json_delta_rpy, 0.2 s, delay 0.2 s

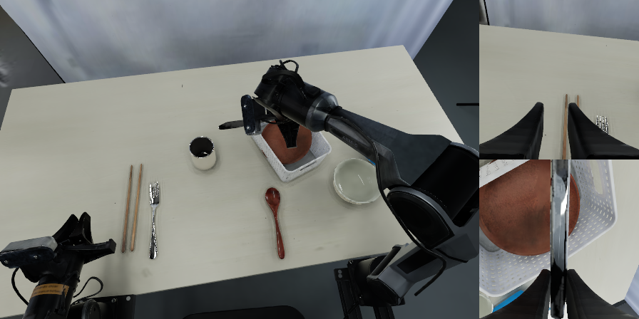R 364 -176 187, 36 -34 -87, 92 -2 40, 11. L 181 291 177, 95 0 -31, 2 -100 8, 16. Camera -8 -2 718, 46 -6 -89, -14 -99 0

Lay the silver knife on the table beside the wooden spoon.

{"right": {"position": {"x": -38.2, "y": 20.1, "z": -20.4}, "rotation": {"roll": 5.7, "pitch": 1.6, "yaw": -15.2}, "grip": 0.00}, "left": {"grip": 0.17}}
